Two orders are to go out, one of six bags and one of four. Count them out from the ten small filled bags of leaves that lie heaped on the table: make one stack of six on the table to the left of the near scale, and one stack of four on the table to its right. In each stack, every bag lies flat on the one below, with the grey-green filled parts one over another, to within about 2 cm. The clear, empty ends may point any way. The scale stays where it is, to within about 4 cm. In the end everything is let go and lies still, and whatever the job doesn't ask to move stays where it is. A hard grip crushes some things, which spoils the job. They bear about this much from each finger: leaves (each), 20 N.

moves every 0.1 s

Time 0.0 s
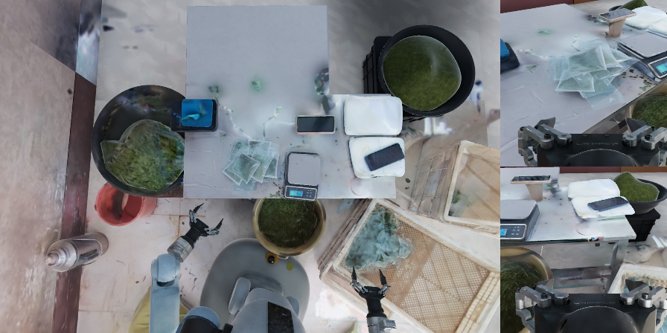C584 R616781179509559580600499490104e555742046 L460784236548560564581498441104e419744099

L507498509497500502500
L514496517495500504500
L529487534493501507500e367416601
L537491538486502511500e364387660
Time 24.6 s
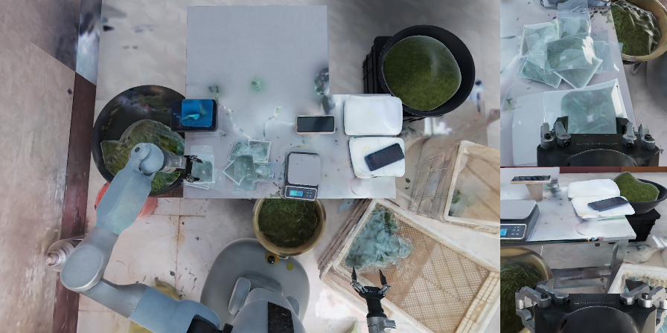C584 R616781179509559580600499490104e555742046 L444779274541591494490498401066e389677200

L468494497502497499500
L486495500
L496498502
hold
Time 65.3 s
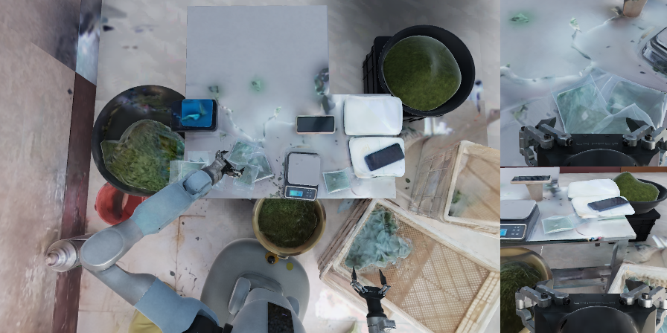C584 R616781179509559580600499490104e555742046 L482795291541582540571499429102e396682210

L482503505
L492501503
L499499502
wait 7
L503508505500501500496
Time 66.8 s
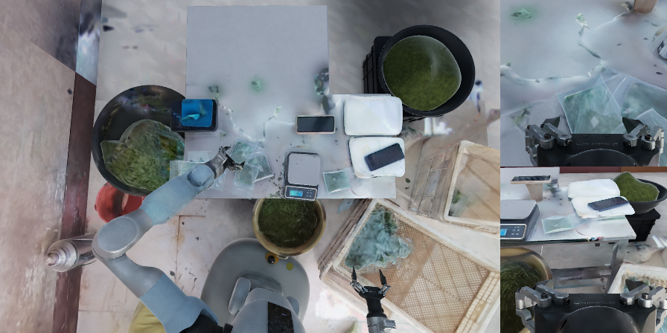C584 R616781179509559580600499490104e555742046 L484804298541581541571500430092e404684218

L506522510
L506519508
L507517507
L503510504499500501494
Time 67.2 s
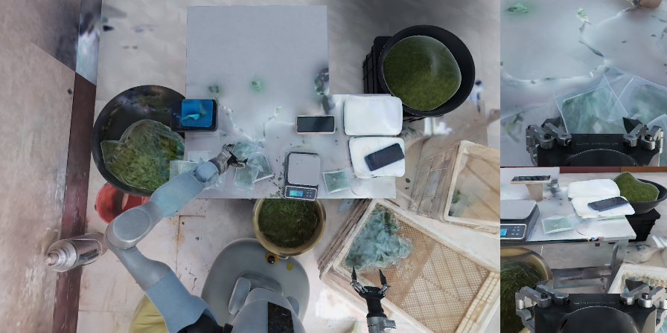C584 R616781179509559580600499490104e555742046 L487811302541582541571500430091e409687223

L500504500499500501494
L500500500500500500488
L500500500500500500488
L500500500500500500488
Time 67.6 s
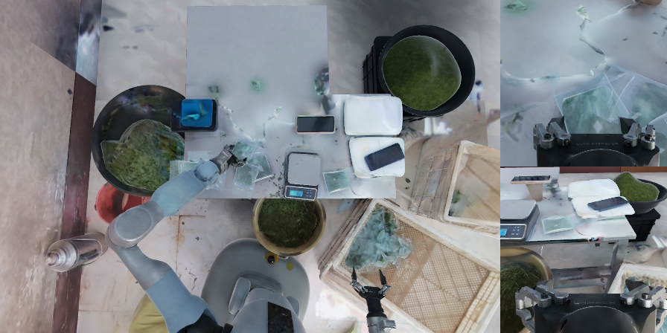C584 R616781179509559580600499490104e555742046 L486812302540582541571500430077e410687224

L500500500500500500488
L500500500500500500488
L500500500500500500488
L500500500500500500488
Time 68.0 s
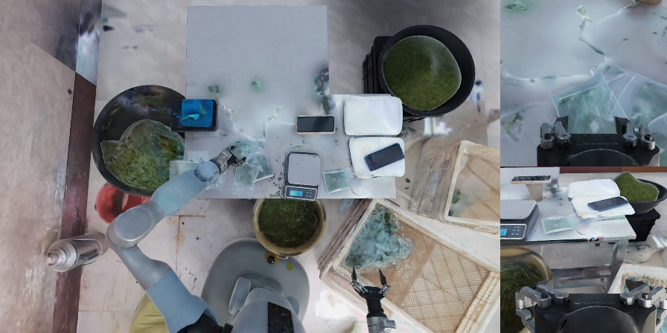C584 R616781179509559580600499490104e555742046 L486812302540582541571500430066e410687224

L500500500500500500488
L500500500500500500494
L500500500500500500494
L500500500500500500494
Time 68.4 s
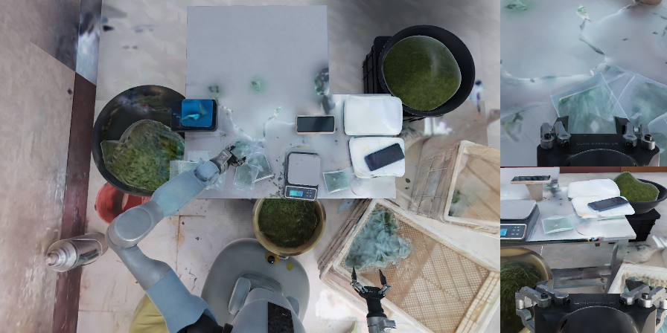C584 R616781179509559580600499490104e555742046 L486812302540582541571500430066e410687224

L500500500500500500504
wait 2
L500493500
L500486500
L501471500
L501460499
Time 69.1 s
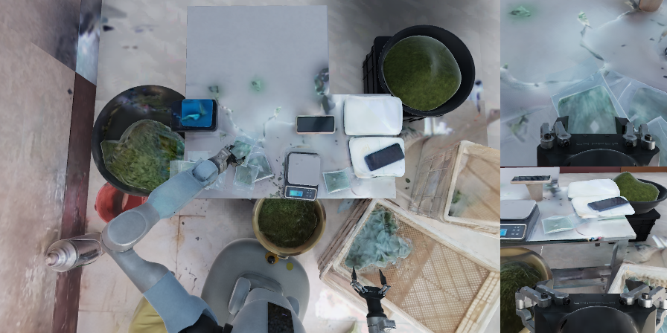C584 R616781179509559580600499490104e555742046 L486804302540582540572500430066e407684221

L508449499
L514445497
L532455493
L544469489501502499500
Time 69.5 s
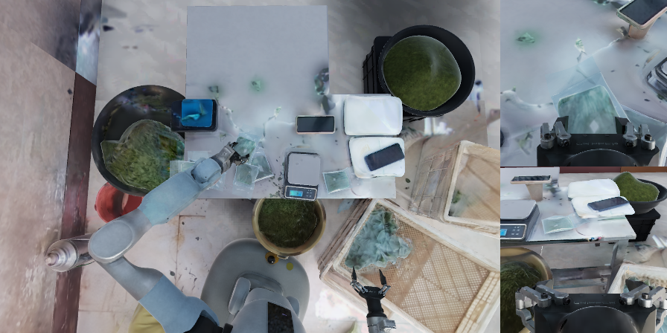C584 R616781179509559580600499490104e555742046 L493786300540582541572500431066e405678218

L559486480500504499500
L565495480
L569501477
L568502476499503500500
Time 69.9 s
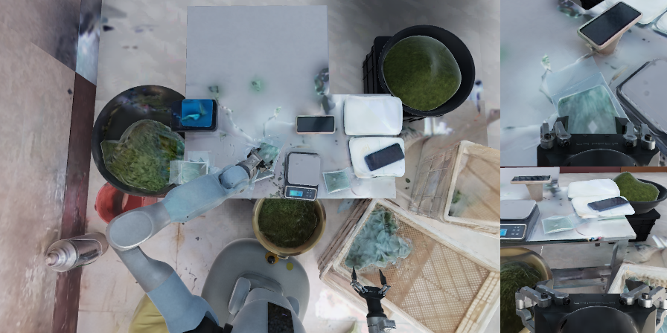C584 R616781179509559580600499490104e555742046 L519783293541582540570500429066e418676227

L569501477500504500500
L567501479e551498523
L567501479500502500500
L566500481
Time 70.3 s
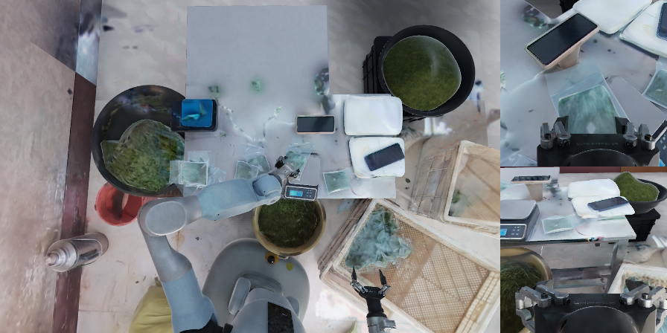C584 R616781179509559580600499490104e555742046 L547783284542582539568500427066e440676236

L566500482500502500500
L567500482
L566500483500502500500
L567500482
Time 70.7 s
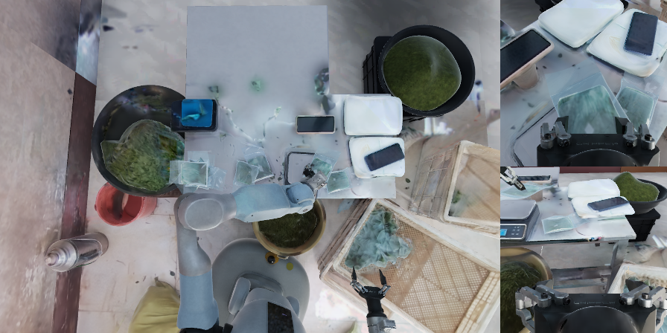C584 R616781179509559580600499490104e555742046 L575783276543582538566500425066e463679240

L564502484500501500500e552520500
L564503483500502499500e550525497
L549515488
L536526492
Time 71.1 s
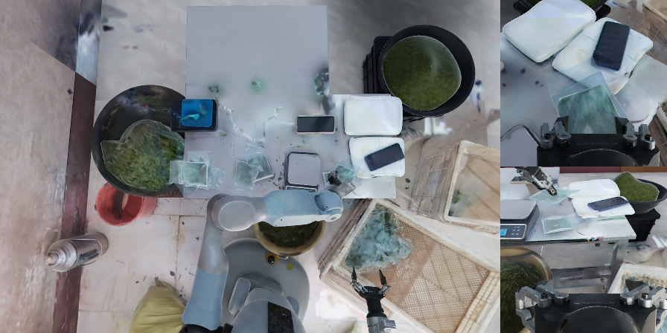C584 R616781179509559580600499490104e555742046 L598787269545582536564499423066e481687239

L516530498
L505528499e506530499
L499516503e498522500
L499508499
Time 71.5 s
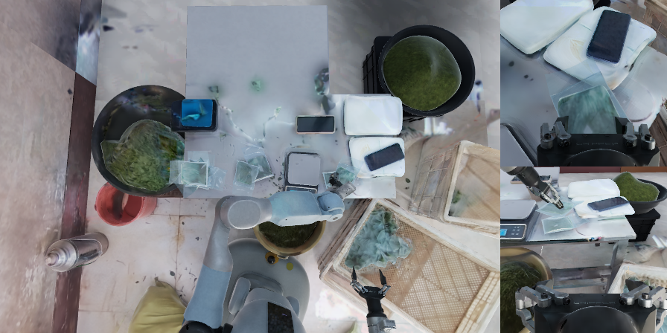C584 R616781179509559580600499490104e555742046 L601796268544582536564499423066e486696238

hold
hold
hold
L500508500
L500516499
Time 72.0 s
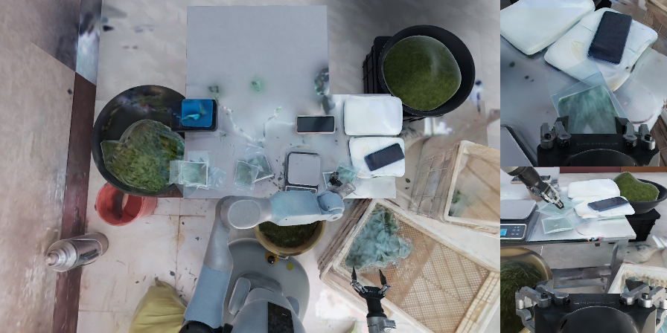C584 R616781179509559580600499490104e555742046 L601797269545581537565499424066e486697238

L500522497
L500523497
L500520498e500520498
L500517499e499519498
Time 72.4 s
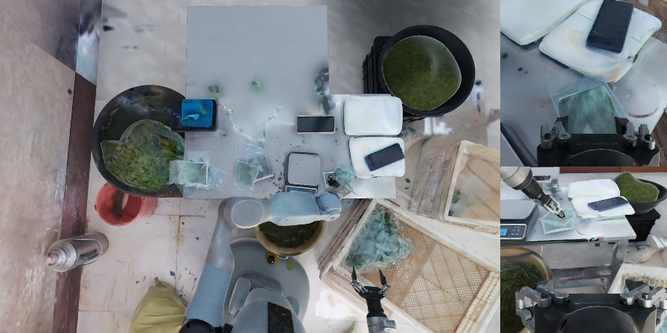C584 R616781179509559580600499490104e555742046 L602805268545582537564500423066e487703237

L500510498499500500525
L500503500500500500525
L500500499500500500518
L500500499500500500505
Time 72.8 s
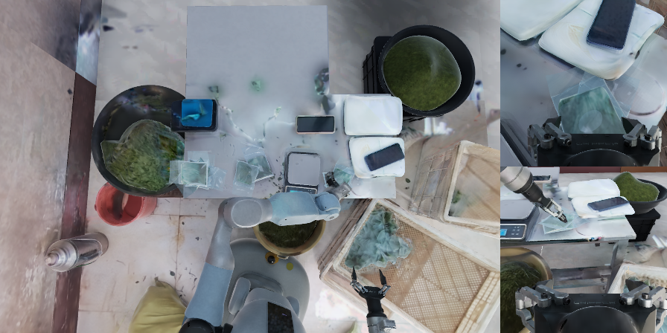C584 R616781179509559580600499490104e555742046 L601807268544582537564500424089e487704237

hold
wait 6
L500489500
L500478500
L497460502500500500512
